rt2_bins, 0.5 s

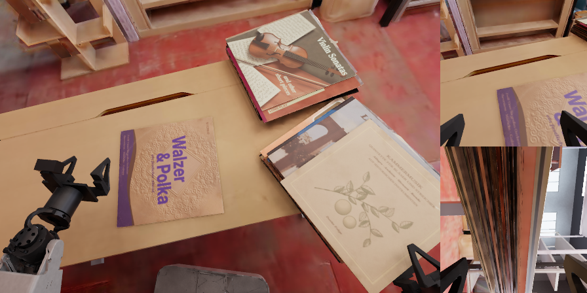R 323 -498 61, 88 47 -1, 1 -1 100, 90. L 443 250 173, 93 0 -36, 0 -100 -1, 89. Camera 280 -152 725, 37 14 -92, 11 -99 -10

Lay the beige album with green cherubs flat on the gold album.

0 121 118 129 128 128 129 3 128 128 128 128 128 128 2
